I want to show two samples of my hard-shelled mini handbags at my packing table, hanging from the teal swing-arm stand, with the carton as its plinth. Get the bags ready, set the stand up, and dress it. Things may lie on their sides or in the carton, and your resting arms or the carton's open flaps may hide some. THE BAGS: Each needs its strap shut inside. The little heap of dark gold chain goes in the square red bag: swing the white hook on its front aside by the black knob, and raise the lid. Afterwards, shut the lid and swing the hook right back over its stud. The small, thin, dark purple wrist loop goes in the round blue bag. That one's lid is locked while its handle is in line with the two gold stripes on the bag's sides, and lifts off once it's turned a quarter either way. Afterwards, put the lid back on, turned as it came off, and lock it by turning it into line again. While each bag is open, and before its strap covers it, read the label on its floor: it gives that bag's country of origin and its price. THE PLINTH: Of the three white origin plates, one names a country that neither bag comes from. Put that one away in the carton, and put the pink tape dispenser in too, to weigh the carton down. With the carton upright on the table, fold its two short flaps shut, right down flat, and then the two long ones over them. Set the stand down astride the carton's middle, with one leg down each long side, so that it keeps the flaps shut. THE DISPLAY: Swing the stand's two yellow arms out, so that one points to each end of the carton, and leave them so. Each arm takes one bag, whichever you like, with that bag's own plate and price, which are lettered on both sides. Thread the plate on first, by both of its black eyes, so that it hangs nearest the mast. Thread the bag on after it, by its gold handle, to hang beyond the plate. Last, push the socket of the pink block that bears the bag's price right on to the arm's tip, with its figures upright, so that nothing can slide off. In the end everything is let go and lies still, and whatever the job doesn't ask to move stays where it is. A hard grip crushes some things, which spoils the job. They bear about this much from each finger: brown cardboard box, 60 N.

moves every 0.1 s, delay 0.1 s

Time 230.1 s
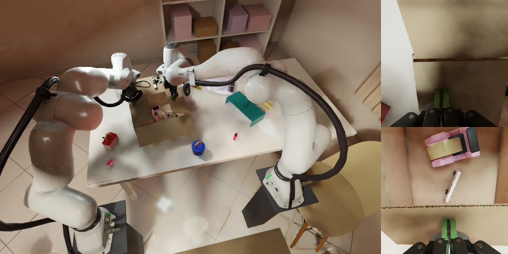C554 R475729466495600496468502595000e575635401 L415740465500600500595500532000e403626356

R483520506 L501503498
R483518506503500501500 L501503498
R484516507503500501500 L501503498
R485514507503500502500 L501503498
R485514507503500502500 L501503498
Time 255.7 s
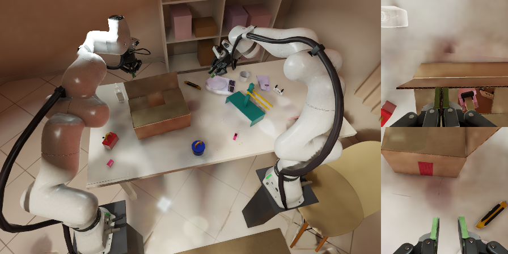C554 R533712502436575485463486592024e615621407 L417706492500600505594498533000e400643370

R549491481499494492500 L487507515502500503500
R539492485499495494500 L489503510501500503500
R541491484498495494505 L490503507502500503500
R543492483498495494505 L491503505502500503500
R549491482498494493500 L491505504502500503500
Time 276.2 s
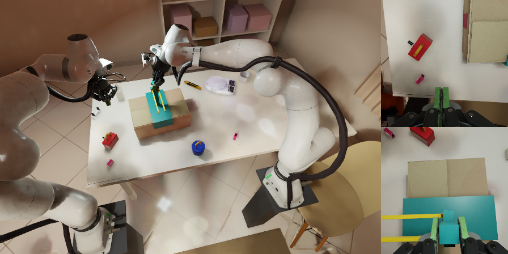C554 R450697460453587485469500595023e581632404 L401691422500600500595500532000e386604305

hold
hold
hold
hold
hold
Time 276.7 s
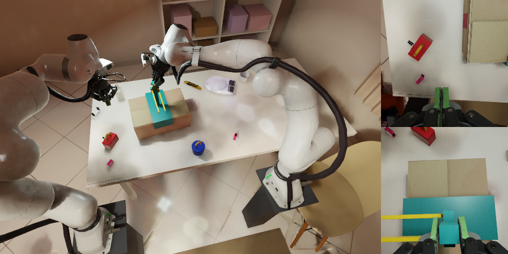C554 R450697460453587484468500595023e581633404 L401691422500600500595500532000e386604305

hold
R501501499500500500526
R501501499500500500526
R501501499500500500526
R502503498499500500519
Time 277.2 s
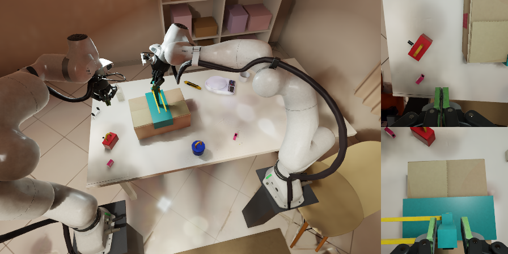C554 R450696461453587485468499595035e581633404 L401691422500600500595500532000e386604305

R503506497499500499510
R503506497
R502506497
R502505498
R502504499
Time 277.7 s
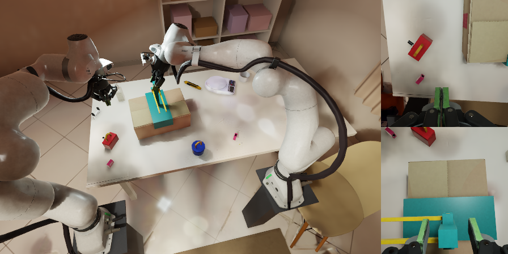C554 R450697460453587484468500595050e581633404 L401691422500600500595500532000e386604305

R501502500
hold
hold
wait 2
R506488505500501501500 L514501506504500501500
R513477509499503501500 L528502511507500502500
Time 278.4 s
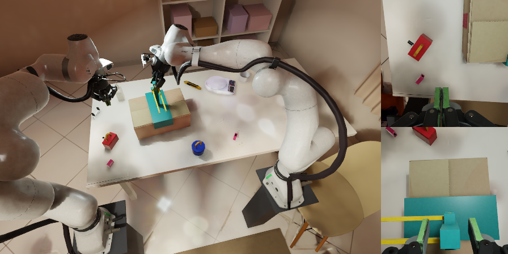C554 R450697460454587484468501595050e581633404 L401691422500600500595500532000e386604305

R519468512498504501500 L540503517511500503500
R518473509498503501500 L532503515509500503500
R517481509494505501500 L532504517510500504500
R514490511491508501500 L531504521511500505500
R513495514489511502500 L536504525513500506500
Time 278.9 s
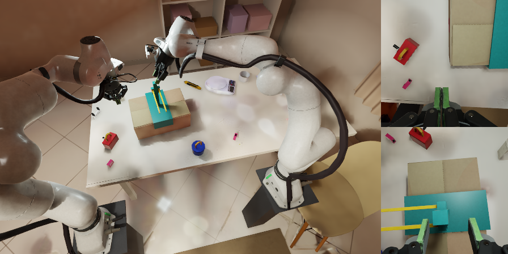C554 R454689465450585484473502596050e584630404 L414691425499600508595498532000e388604305

R510498511491509501500 L528505521510501505500
R509499512490510501500 L531506522511501506500
R507500512488511501500 L533506525511501506500
R507500515487513501500 L539506528513500506500
R506501512489509501500 L531506523510501504500
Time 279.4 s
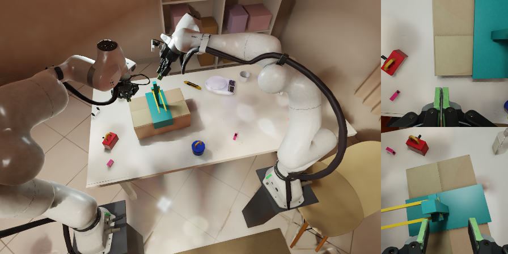C554 R458687470445581482485512598050e587630406 L426692430494598520595499532000e390604306

R505502513489510501500 L533505525510501504500
R504503514487510501500 L535504527511501505500
R503503516485512502500 L541503531513500505500
R502503513488509502500 L534503526510501504500
R501504514488509502500 L537504527510501504500
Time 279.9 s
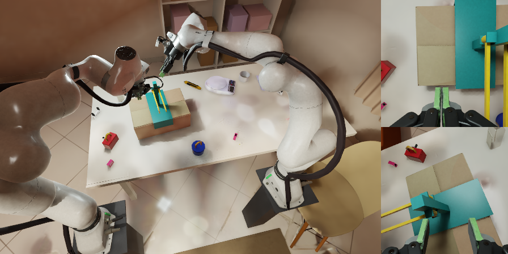C554 R461688475441578479497524597050e589631408 L438693435490595531595500532000e393604310

R500504515487510502500 L539503530511501504500
R499504516485511502500 L545503532513500505500
R498503513488508502500 L537503527510501503500
R499507516485510502500 L534513529509501503500
R499509517482513502500 L528521533509501502500
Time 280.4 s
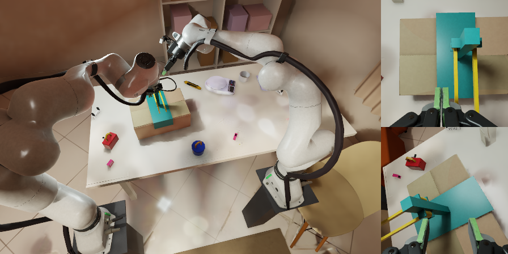C554 R463689480436573476508537593050e590633411 L451693440486590541595500533000e397605316

R499513520478515503500 L520519530507501502500
R500517521476516503500 L516515524504501501500
R499520521475516503500 L512508518503501501500
R497522520474516503500 L509502515503501501500
R496521518475514503500 L507500512503502501500
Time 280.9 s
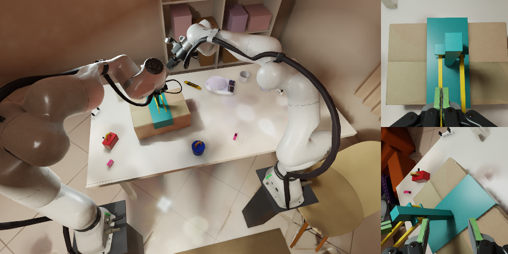C554 R465695486429565472523558578050e591638416 L455698445484588545594500533000e400607322

R495518516477512503500 L507500511503502501500
R494514514480510502500 L506502509
R494508509485506502500 L504503507
R494505507487505502500 L502503505
R495503506488504502500 L500501503
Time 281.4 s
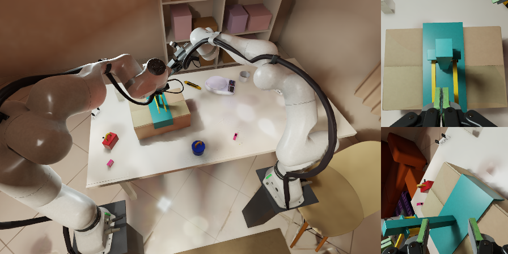C554 R465702491424557469531574560050e591644420 L457698447484587547595500532000e401608323

R496503506488504502500
R497505507488504501500 L498498500
R497506507488504501500 L499498499
R497505507488504502500 L499499498
R497503505491503502500 L499499498
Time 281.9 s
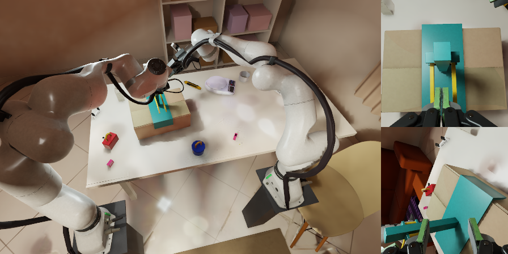C554 R464704493422553468534580550050e591647422 L457699448484587547595500532000e402608324

R497501503493501502500 L499499498
R497499502495500501500 L499499498
R496497501496500501500 L499499498
R496497501496500501500 L499499498
R496498501496500501500 L499499498
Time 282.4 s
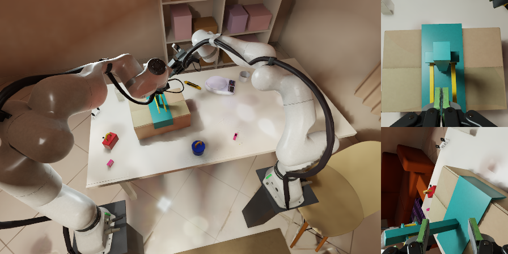C554 R464705494421552468534582546050e591649423 L457699448484587547595500532000e402608324

R497499501497499501500 L499499498
R499501502 L499499498
R500502502 L499500498
R501502501 L498500498
L498501498
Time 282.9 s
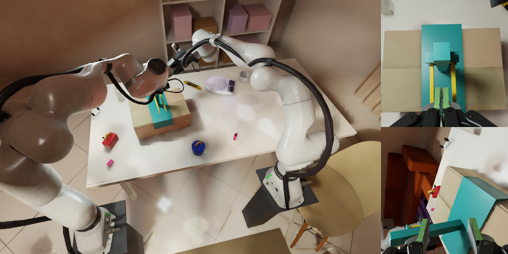C554 R463705494420549466533584543050e590651424 L457698448484586548595500532000e402608324

L498501498
L499501498
hold
hold
hold
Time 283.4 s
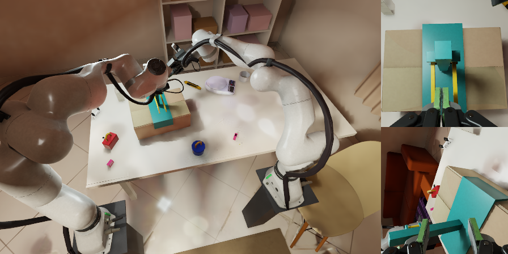C554 R463705494420549466533584544050e590652424 L457698448484587547595500532000e401608324

hold
L501506500
L503511500
L503516500
L504519502
L504522504
L505523506
L505518506
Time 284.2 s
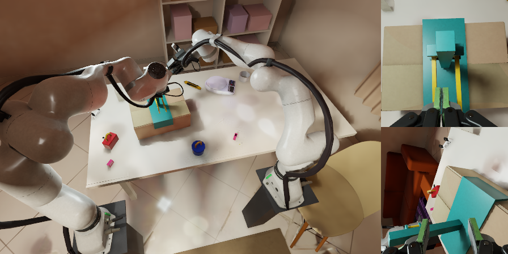C554 R463705494420549466533584544050e590652424 L456703446484587547595501531000e402608324

L504513506
L503509507501499499517
L502507508501499499517
L502507509501499499532
L502508510501499499522
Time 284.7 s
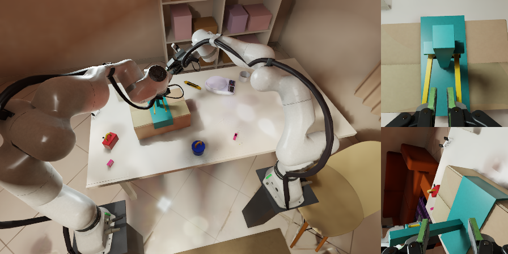C554 R463705494420550465533583544050e590652424 L457706447484587547595501531016e402608326

L502509511501499499532
L502509511501499499523
L502509511500499499532
L503509511500499499522
L503508514501499499524
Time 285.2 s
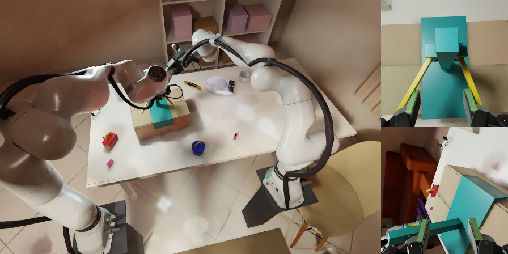C554 R464705494421550466533583544050e590651424 L456707448484587547595501531060e402609327

L503507516501499499515
L502505520501499499508
L501504523
L501504525
L500504526
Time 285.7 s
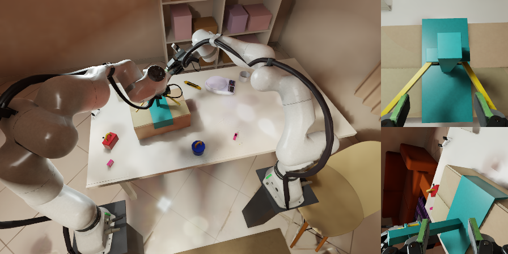C554 R464705494421550466533583544050e590651424 L455708449484587547595501532080e403609328

L501504523
L501504523
L501504522
L502504520
L501504520
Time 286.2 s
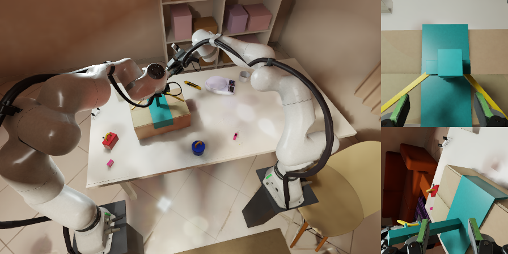C554 R464705494421550466533583544050e590651424 L454708453483587547594500533080e403610330

L501504521
L500504522
L500504522
L501504520
L502503518
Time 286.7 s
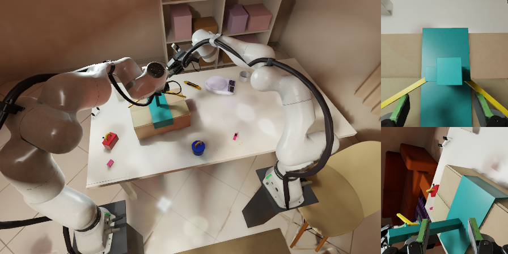C554 R464705494421550466533583544050e590651424 L453708455483587547594500534080e403611331

L503503516
L503503515
L502503515
L502503514
L502503513
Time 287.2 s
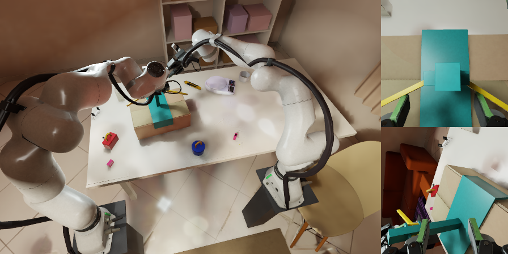C554 R464705494421550466533583544050e590651424 L453708456483587547594500533080e404611332

L502503510
L502502505
L502501501
L502500498
L501499497
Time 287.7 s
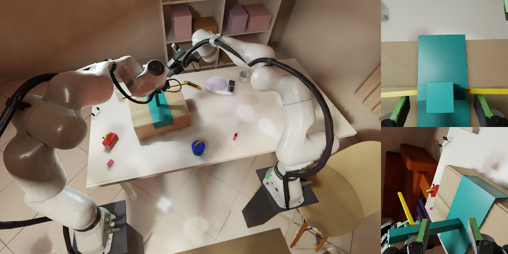C554 R464705494421550466533583544050e590651424 L453709460484587547595500532080e404613335

L501499496
L501499496
L500499496
L500499497
L499499497
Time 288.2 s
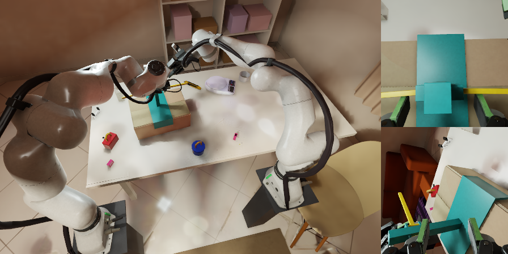C554 R464705494420550466533583544050e590651424 L454709460484587547595500532080e404612335

L499499497
L499499497
L501484486500500500506
L503469475500500500506
L489465470499497500500
L472467467498493501500
L460475469497492501500
L452485474497490500500
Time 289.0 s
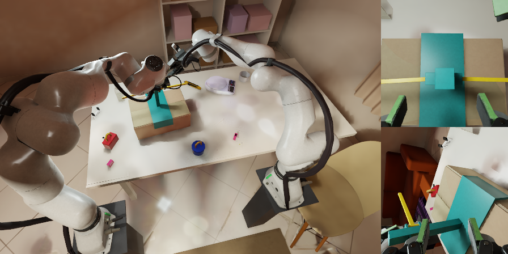C554 R464705494420550466533583544050e590651424 L453700455484587547594498535086e402610329

L448492477497490500500
L445496479497489500500
L459498483497492500500
L460497483497492500500
L459496482497491500500
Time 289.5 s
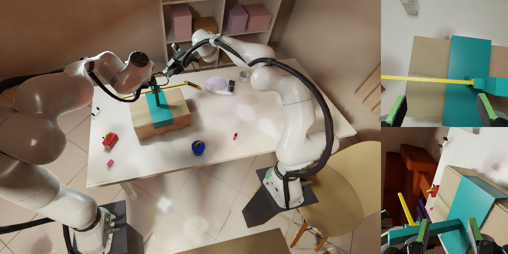C554 R464705494420550466533583544050e590651424 L436696450480588543589497546086e397606320

L453495482497490500500
L462496484498492501500
L461496484498492500500
L459497483498491500500
L453497483497489500500
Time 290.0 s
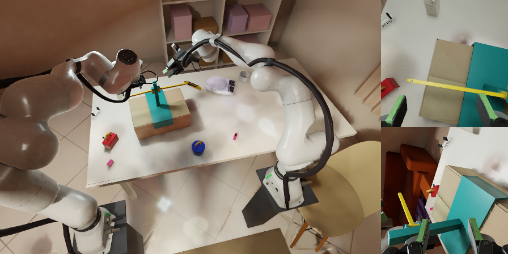C554 R464705494420550466533583544050e590651424 L423694448477589540584498554086e394605315

L463498485498491500500
L462502488498490500500
L461506489498489500500
L455510491498487500500
L465508492498489500500
